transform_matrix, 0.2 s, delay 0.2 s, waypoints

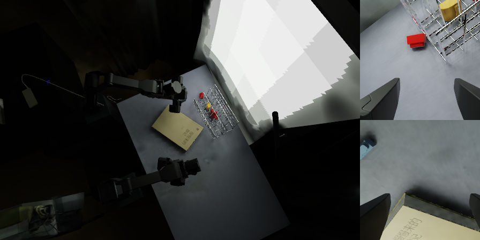R 315 -242 93, 16 25 -95, -85 52 0, 68. L 491 66 109, 67 -7 -74, -47 -81 -35, 46. Camera 293 -323 1193, 11 24 -96, 91 -42 -1
right matrix: -0.500 -0.851 0.160 0.315 -0.813 0.525 0.252 -0.242 -0.298 -0.004 -0.954 0.093; gripper: 0.068
left matrix: 0.573 -0.470 0.672 0.491 -0.579 -0.812 -0.074 0.066 0.580 -0.347 -0.737 0.109; gripper: 0.046

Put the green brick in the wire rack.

right matrix: -0.502 -0.850 0.158 0.314 -0.811 0.526 0.255 -0.242 -0.299 0.000 -0.954 0.092; gripper: 0.069
left matrix: 0.639 -0.682 0.356 0.436 -0.729 -0.685 -0.004 0.128 0.247 -0.257 -0.934 0.075
